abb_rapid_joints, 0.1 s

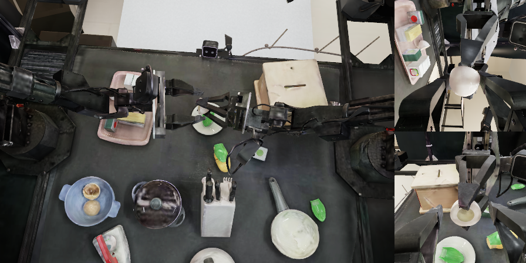R joints 10 -2 54 3 -46 -3, -65 -19 179, -12 99 -10, 99 12 1, 56. L joints -7 7 48 -2 -46 -88, -64 -15 173, -13 -99 -12, -2 -12 99, 35. Camera 168 -21 748, -29 0 -96, -6 100 2
T_ROB_R: MoveAbsJ [9.6,-1.8,53.6,3.1,-45.9,-3.5], vmax, fine, tool0;
T_ROB_R: g_MoveTo 55.8;
T_ROB_L: MoveAbsJ [-6.7,6.7,47.6,-2.0,-46.3,-87.7], vmax, fine, tool0;
T_ROB_L: g_MoveTo 35.1;

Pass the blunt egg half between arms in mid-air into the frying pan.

T_ROB_R: MoveAbsJ [9.6,-2.3,54.2,3.1,-45.7,-3.5], vmax, fine, tool0;
T_ROB_L: MoveAbsJ [-6.7,6.7,47.6,-2.0,-46.3,-87.8], vmax, fine, tool0;
T_ROB_L: g_MoveTo 9.9;
